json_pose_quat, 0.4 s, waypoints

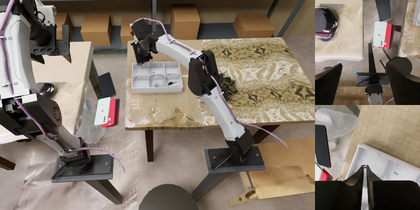R 483 82 73, 51 35 -79, 38 -91 -16, 5. L 278 349 304, 47 2 -88, 2 -100 -1, 87. Camera -240 40 777, 55 -4 -83, -6 -100 1
{"right": {"position": [0.483, 0.082, 0.073], "rotation": [0.138, -0.931, -0.160, -0.296], "gripper": 0.005}, "left": {"position": [0.278, 0.349, 0.304], "rotation": [0.007, -0.970, -0.008, -0.244], "gripper": 0.087}}

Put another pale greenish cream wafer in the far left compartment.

{"right": {"position": [0.490, 0.084, 0.058], "rotation": [0.153, -0.923, -0.177, -0.305], "gripper": 0.000}}
